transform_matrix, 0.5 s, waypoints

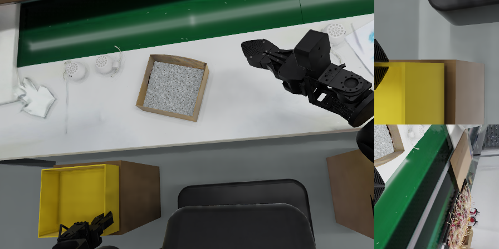R 458 -62 250, 64 65 -41, 71 -70 0, 0. L 57 469 -110, 31 -1 -95, -1 100 -1, 4. Camera 158 -22 857, 21 18 -96, -5 -98 -20
right matrix: 0.290 0.713 0.638 0.458 0.296 -0.701 0.649 -0.062 0.910 0.001 -0.414 0.250; gripper: 0.000
left matrix: -0.951 -0.009 0.311 0.057 -0.013 1.000 -0.010 0.469 -0.310 -0.013 -0.951 -0.110; gripper: 0.004

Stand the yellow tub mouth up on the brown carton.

right matrix: 0.290 0.714 0.638 0.458 0.297 -0.700 0.649 -0.062 0.910 0.001 -0.415 0.250
left matrix: -0.950 -0.008 0.313 0.057 -0.010 1.000 -0.005 0.473 -0.313 -0.007 -0.950 -0.119; gripper: 0.000
